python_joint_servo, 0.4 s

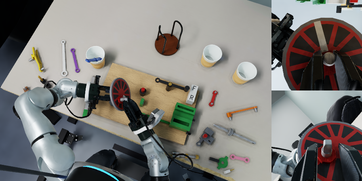R joints -9 -9 25 -13 55 17 21, 262 74 153, 53 80 27, 68 -22 -70, 23. L joints -73 69 -127 15 80 61 54, 276 122 128, 35 -93 -14, 94 35 -1, 14. Camera 61 -52 944, 30 14 -94, 43 -90 0
right.servo_j([-0.151, -0.162, 0.433, -0.231, 0.963, 0.294, 0.365])
right.gripper.move(0.023)
left.servo_j([-1.275, 1.202, -2.217, 0.267, 1.389, 1.073, 0.948])
left.gripper.move(0.014)

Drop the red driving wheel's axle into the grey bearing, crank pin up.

right.servo_j([-0.177, -0.144, 0.441, -0.204, 0.945, 0.287, 0.360])
right.gripper.move(0.015)
left.gripper.move(0.000)
